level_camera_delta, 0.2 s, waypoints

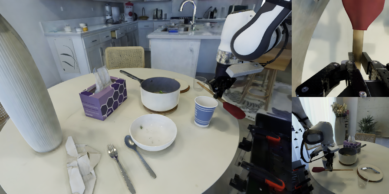R 334 346 605, 2 100 6, -96 4 -28, 16. Camera 435, -1 50 87, 100 2 0

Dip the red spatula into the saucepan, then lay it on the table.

R489535513497502499484
